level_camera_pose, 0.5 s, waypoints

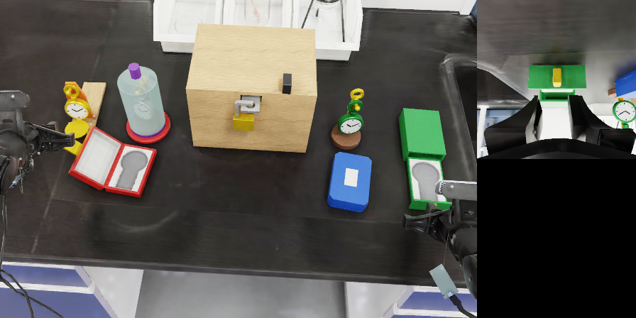R 370 754 404, 9 61 79, -99 0 12, 25. L -372 675 532, -8 58 81, -100 -6 -5, 49. Camera 816, 0 82 57, 100 0 0
R592688351509561579401500512025 L407669383492558581400494495049

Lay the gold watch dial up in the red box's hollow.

L410669397508573568400509502068
